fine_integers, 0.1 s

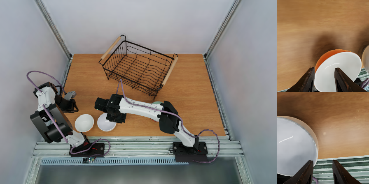R 145 124 108, 5 7 -100, -16 -98 -7, 26. L 206 387 108, 1 -31 -95, -1 -95 31, 28. Camera -162 6 962, 50 -1 -86, -1 -100 0
14488,12430,10813,-30616,2488,-677,2610,20618,38681,10757,28299,-79,141,2758

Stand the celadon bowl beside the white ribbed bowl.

15443,7004,12375,-32033,858,-1964,2748,20627,38689,10782,28305,-83,150,2773
